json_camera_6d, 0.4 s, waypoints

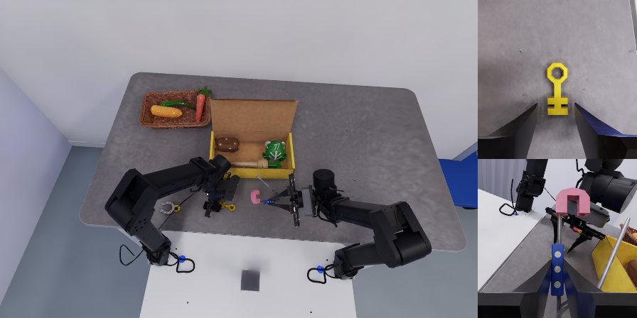R 107 143 906, -98 11 14, -8 -98 19, 14. L -67 160 993, 21 55 81, -29 82 -49, 42. Camera 957, 2 -50 -86
{"right": {"position": [0.107, 0.143, 0.906], "rotation": [-0.162, -0.178, -0.971, -0.082, -0.978, 0.193], "gripper": 0.014}, "left": {"position": [-0.067, 0.160, 0.993], "rotation": [0.933, 0.134, -0.335, -0.292, 0.824, -0.486], "gripper": 0.042}}

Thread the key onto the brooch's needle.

{"right": {"position": [0.107, 0.143, 0.906], "rotation": [-0.162, -0.176, -0.971, -0.082, -0.978, 0.191], "gripper": 0.000}, "left": {"position": [-0.061, 0.169, 0.998], "rotation": [0.926, 0.121, -0.359, -0.300, 0.812, -0.501], "gripper": 0.042}}
